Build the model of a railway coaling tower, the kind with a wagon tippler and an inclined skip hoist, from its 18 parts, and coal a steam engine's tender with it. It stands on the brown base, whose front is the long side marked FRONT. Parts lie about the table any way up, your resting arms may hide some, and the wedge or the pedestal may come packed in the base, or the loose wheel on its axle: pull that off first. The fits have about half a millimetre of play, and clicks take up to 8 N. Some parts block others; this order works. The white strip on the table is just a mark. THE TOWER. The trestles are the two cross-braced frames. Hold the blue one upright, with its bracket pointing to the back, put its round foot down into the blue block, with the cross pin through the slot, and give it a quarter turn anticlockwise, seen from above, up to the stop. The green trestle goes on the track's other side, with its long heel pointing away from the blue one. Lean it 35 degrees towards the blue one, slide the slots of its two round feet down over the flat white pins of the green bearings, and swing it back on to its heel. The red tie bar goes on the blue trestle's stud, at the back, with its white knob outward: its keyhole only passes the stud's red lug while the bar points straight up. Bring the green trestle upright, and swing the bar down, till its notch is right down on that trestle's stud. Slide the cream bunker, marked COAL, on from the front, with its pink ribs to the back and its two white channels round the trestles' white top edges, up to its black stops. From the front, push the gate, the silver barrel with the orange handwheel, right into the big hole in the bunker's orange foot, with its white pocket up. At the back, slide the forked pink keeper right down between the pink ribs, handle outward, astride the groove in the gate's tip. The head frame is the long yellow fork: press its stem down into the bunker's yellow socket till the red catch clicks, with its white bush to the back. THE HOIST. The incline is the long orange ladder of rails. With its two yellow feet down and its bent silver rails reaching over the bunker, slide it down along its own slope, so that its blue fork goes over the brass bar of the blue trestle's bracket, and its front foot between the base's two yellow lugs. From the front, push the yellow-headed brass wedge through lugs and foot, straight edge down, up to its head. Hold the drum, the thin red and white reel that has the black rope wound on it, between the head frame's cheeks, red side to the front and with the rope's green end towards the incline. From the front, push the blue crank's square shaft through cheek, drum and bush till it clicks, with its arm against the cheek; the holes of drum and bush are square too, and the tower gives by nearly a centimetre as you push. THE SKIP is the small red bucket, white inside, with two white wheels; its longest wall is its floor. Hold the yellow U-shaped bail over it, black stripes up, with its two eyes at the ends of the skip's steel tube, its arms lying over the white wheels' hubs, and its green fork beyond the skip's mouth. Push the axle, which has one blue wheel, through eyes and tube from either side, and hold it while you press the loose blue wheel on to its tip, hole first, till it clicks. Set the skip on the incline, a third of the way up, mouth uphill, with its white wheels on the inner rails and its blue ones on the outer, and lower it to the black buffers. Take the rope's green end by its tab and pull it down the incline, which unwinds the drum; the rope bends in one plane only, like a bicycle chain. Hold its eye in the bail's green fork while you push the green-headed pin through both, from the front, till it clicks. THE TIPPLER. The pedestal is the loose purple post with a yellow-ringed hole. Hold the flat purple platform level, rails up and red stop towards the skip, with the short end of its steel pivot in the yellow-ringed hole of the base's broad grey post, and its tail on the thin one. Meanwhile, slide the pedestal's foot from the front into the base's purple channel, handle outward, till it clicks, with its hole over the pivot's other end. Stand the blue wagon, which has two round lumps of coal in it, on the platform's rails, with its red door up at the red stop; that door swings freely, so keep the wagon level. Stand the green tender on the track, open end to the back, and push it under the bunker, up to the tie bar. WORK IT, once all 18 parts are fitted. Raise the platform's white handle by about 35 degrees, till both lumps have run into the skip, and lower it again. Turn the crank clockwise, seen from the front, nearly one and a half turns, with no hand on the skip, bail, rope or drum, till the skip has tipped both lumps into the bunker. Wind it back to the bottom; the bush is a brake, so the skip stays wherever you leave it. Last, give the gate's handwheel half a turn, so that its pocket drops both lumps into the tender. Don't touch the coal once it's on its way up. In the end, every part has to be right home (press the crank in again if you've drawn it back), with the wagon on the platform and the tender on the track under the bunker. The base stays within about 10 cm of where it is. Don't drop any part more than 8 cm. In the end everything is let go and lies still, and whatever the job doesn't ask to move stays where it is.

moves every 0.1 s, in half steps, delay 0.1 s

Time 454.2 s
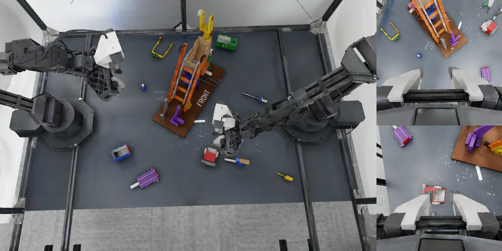C573 R517719300439579496519519596033 L443671334546587518532503405048

R524478445493506496500 L462514479494518506500
R528478449496506495500 L464518478497518505500
R535478449495508493500 L459520475497522505500
R548476435493508492500 L452518471496528503500
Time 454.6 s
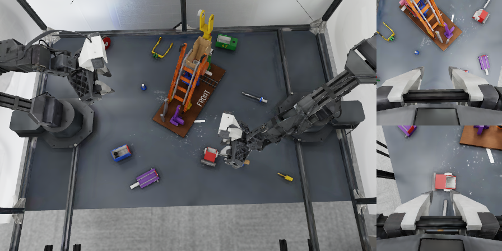C573 R524717291444583497526521594033 L435670331549587511520502402048

R532478451496504495500 L469518478497520505500
R535478458497504496500 L477520480497516505500
R545478456497506494500 L478522481497516505500
R558476445496506491500 L475520479497518505500
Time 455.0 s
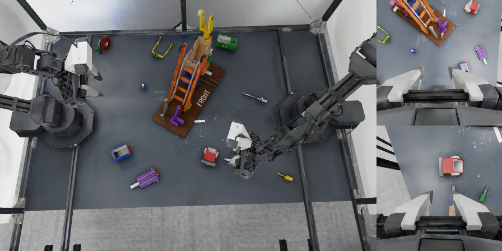C573 R532716283449586497532521592033 L429669328551586505508501400048

R540480458497504494500 L484520484497512505500
R543480464498504495500 L494522490498506508500
R551478467499506493500 L502522492498504508500
R567476457499504490500 L503522495498502508500
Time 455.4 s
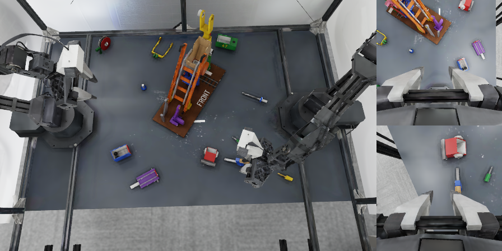C573 R542715277455589499537520591033 L427669326552585503505501400048

R546478466 L506520494498502508500
R545480473500504496500 L506520494498502508500
R555478476501506494500 L505516496499502506500
R570476468502504492500 L502510497
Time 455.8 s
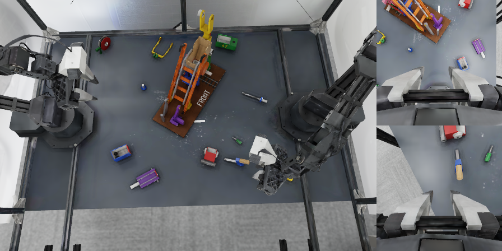C573 R552713272461592500542517589033 L427671326550587502504500400048

R550480475 L502506497
R549480482501502494500
R559480485502504492500
R574478482505504491500
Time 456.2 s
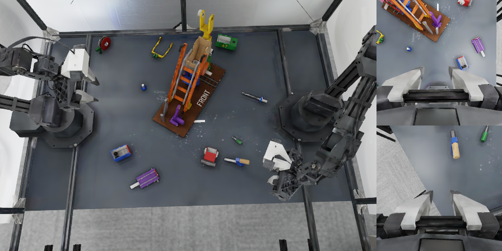C573 R562711269465594502544514589033 L427672326549587502503500400048

R553480484
R553486491503500495500
R560488495504502493500
R576490495507502492500
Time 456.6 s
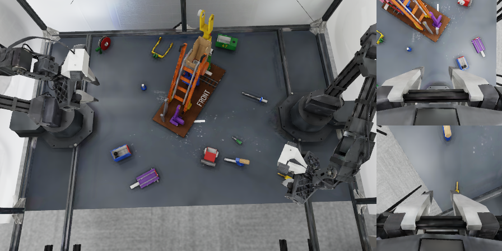C573 R575710268472596506547508588033 L427672326549587502503501400048

R554490494505500496500
R549504498505500498500
R555520501506502497500
R563530503509500496500
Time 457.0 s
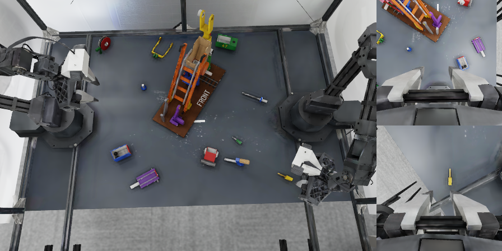C573 R584710267475597508549505587033 L427672326549587502503501400048

R541554509511498497500
R515566511507498499500
R501566510
R500558509
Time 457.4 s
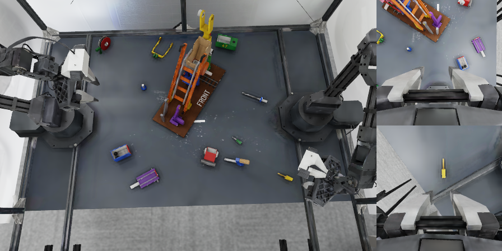C573 R591720267478597511549501587033 L427672326549587502503501400048

R498540508
R495532509
R493530508
R491528509
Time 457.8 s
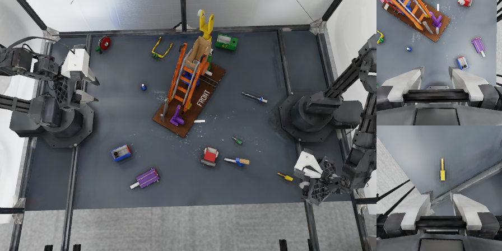C573 R591726268478597511549501587033 L427672326549587502503501400048

R492524509
R491522509
R491520509
R490520510
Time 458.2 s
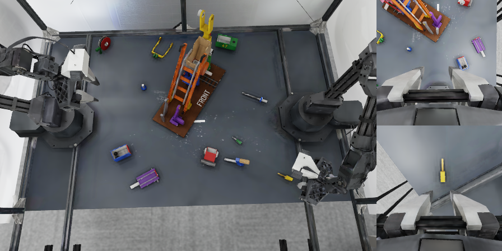C573 R591730268478597511548501588033 L427672326549587502503501400048

R490518510
R490512510
R491508509
R492506509
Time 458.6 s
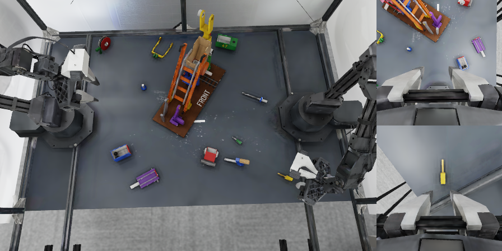C573 R591731268478597511548501588033 L427672326549587502503501400048

R492506509
R493504508
R493504508
R494502506
R496502507
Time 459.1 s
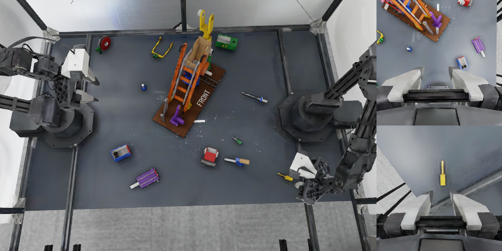C573 R590732269477597512548501588033 L427672326549587502503501400048

R498502503
hold
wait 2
R496510503
R493520505
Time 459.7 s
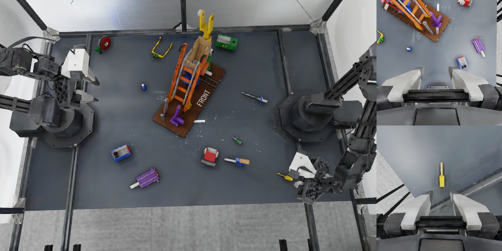C573 R590733269477596513548500588033 L427672326549587502503501400048

R490528506499498497500
R491530504
R494526503
R494520503
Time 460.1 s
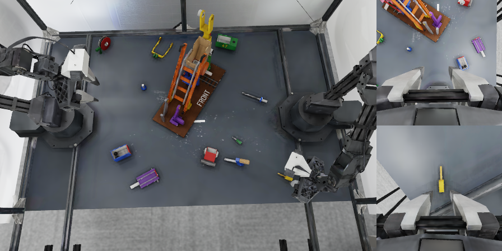C573 R588737270478597512549500587033 L427672326549587502503501400048

R496518503
R496516503
R497516501
R496514500
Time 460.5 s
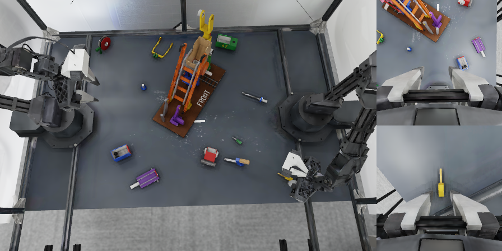C573 R588740271478597512547500588033 L427672326549587502503501400048

R496516503
R497510501
R500504500
hold
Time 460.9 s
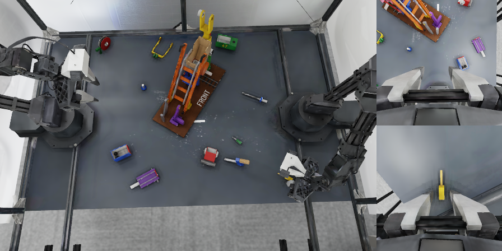C573 R587742271478597512547500588033 L427672326549587502503501400048

hold
R500500500500500500467
R500500500499500502467
R500500500500500500482
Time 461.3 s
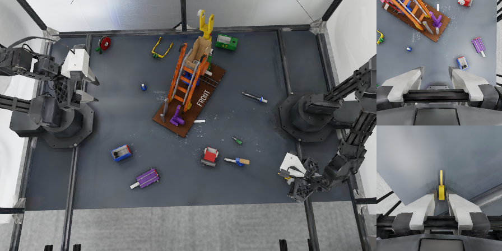C573 R587742271477597512548500588009 L427672326549587502503501400048

R501500498498500499492
R502500501500500500492
R502500501500500500492
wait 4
R500476500 L512514511506496506500
R501454503 L523526520509490512500
R497430496 L533536523516488516500
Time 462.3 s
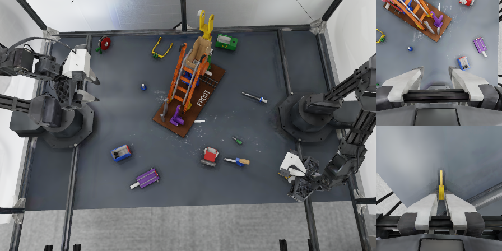C573 R587740272478597513548499588009 L429674327547588506506503400048

R495416488 L537538523518488517500
R495410481 L540540522522490517500
R481412485 L542538523524490514500
R467414489 L546538521528492511500
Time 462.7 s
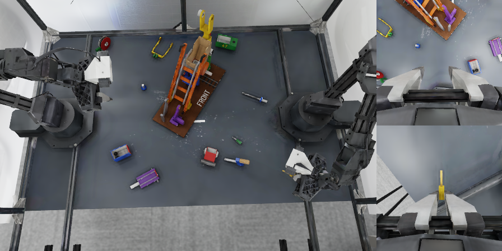C573 R587726271478597514547498588009 L435681331535591519513516402048

R460422489 L543534517526494510500
R442442493495502497492 L543532513527496508500
R427460496495502497492 L544530511529498505500
R413468500494504499492 L548528508530500503500
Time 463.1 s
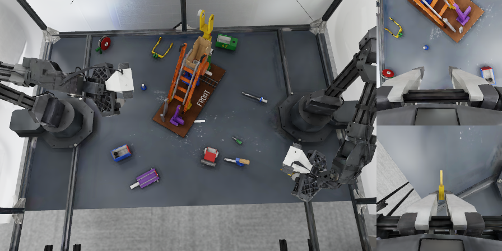C573 R578717272480597513547498588009 L443689333528589535515533407048

R411476503494504499492 L550526505531502501500
R412484506494504499492 L551526499531504499500
R410490509496504500492 L553526495531506497500
R413494513 L554524489530508496500
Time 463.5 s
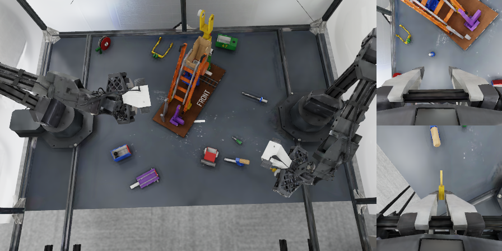C573 R564715275482598512549498587010 L451696333526582551512549414048

R414498518 L554522485527512492500
R414500523 L556520481528512491500
R415500528495502504491 L556520474526516490500
R416498531495502504491 L554522468525518489500
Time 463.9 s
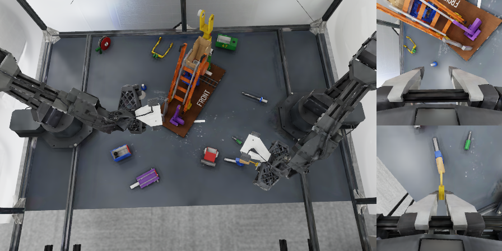C573 R551717280483598512549498587010 L459703330531572562507563423048

R417498534495502504491 L554520466523518488500
R418498539497502505491 L551522462521520487500
R421498543497502505491 L549522457520522488500
R422498546497502505491 L549522454518522487500
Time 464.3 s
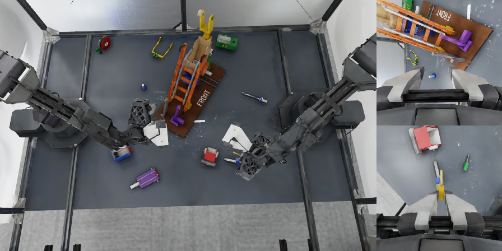C573 R539718289483598511550499587010 L467711324542562566501573431048

R424498549497502505491 L542518457516520488500
R427498553498502508491 L535512462511518488500
R428498556498502508491 L529508464509516489500
R433498559499502506491 L522496478506510490500
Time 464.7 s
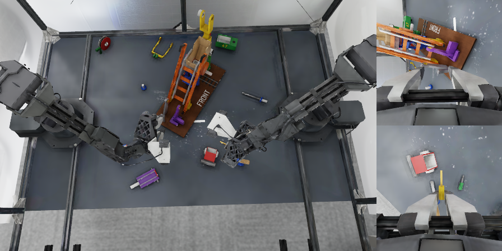C573 R529720299482598511551499586010 L472717317551555566495578438048

R434498564501502507491 L514488487502504492500
R438496566500502509491 L511482497499500493500
R454494541498502508491 L510480499498498492500
R457494545501502507491 L510480499498498492500
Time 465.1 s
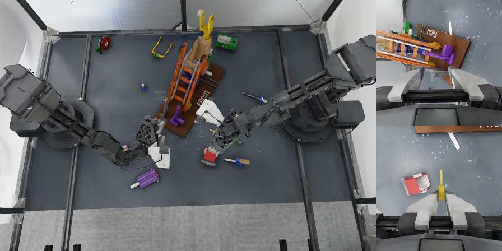C573 R522722309481598512552500586010 L473718315553554565494579439048

R453496552501500507491 L510480499499500493500
R447498566502500508491 L506482501498500495500
R449500579502504508491 L504486500
R453502579502502508491 L503488499
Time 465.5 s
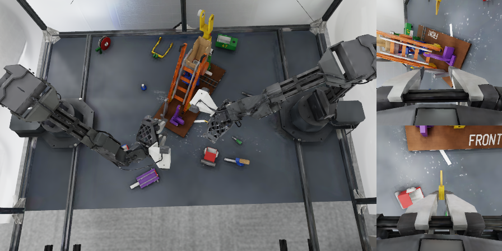C573 R516724320480597513552499585010 L474717315554554565495579439048

R454504578502502508491 L503492499
R460522560502502508491 L502494501
R466534541501500507491
R473536524501498507491
